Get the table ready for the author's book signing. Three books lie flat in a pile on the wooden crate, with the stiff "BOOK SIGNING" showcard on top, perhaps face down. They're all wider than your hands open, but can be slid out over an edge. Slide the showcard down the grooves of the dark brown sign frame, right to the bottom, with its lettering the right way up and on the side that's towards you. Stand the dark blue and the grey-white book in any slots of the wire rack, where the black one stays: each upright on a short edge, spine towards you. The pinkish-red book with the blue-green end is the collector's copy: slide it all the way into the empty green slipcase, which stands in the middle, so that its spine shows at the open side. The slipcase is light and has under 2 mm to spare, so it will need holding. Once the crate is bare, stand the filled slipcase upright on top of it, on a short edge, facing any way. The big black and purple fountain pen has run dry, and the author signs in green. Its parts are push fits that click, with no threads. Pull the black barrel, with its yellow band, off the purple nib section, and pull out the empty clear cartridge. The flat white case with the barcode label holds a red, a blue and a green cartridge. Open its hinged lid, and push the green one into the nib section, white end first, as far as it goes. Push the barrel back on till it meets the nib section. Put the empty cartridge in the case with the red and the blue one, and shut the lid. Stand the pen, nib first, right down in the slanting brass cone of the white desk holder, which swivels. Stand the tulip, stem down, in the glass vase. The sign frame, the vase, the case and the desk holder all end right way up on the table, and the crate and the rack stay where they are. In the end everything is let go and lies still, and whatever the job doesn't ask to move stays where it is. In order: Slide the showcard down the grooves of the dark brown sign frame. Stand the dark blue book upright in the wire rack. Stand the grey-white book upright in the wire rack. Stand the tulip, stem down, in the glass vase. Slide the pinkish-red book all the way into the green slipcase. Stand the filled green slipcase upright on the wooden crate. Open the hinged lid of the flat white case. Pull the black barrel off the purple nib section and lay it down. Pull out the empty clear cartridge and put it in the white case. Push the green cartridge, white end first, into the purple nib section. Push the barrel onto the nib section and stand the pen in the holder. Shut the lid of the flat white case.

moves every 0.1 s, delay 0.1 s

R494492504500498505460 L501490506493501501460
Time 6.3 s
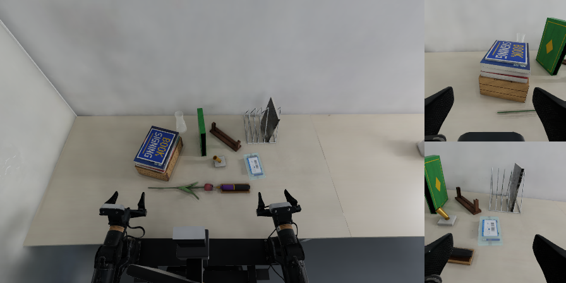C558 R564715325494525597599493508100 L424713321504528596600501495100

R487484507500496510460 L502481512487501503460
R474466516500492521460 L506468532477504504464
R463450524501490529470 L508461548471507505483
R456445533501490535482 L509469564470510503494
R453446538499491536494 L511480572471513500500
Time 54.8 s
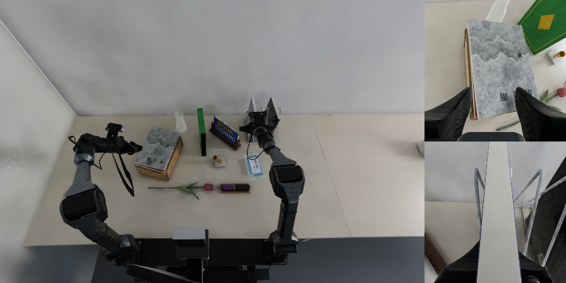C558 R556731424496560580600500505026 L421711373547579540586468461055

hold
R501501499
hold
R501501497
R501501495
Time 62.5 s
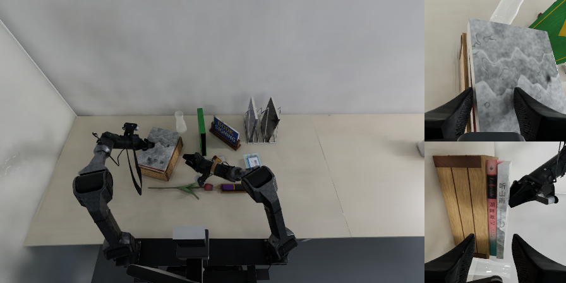C558 R470735370409515540486401505046 L429731389550577540585464462051

L522496491
L518496491
L516497492
L514497492
L514497492
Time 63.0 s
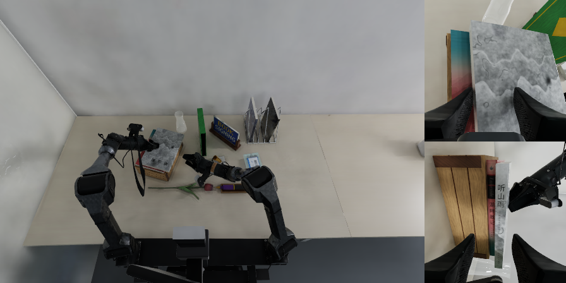C558 R470735370409515540486401505046 L434731388550577540585465462051

L514497492
L515498492
L514498492498502498500
L512498492498502498500
L509498493
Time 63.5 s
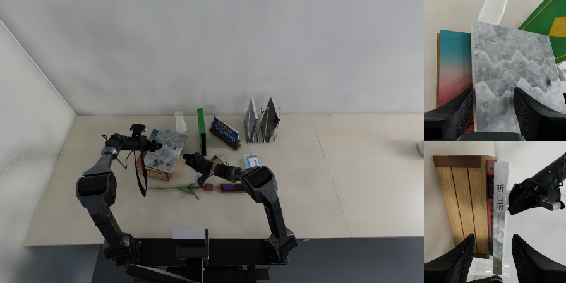C558 R470735370409515540486401505046 L437731387550577540585465462051

L507498493
L507498493
L507498493
L507498493
L506498493
L505498494
L503499496
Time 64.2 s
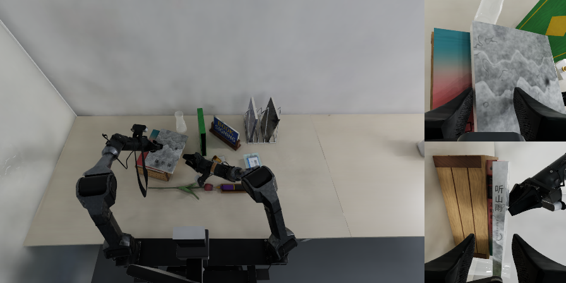C558 R470735370409515540486401505046 L439730386551577539585463461051

L501499498
hold
hold
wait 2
R496500501501501501500 L498497501
R492499501501502502500 L496494502
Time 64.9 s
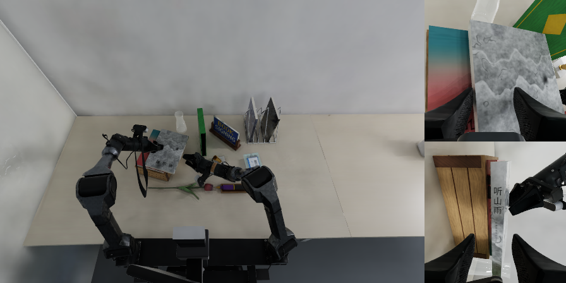C558 R470735370410515540486401505046 L440730385552577538584462461051

R485499503503503504500 L490486502
R481498505503503506500 L484479503501499501500
R480497507504502508500 L473474499502499502505
R481496509504502508500 L463474495502499502505
R487496507503501506500 L466482496502499503500
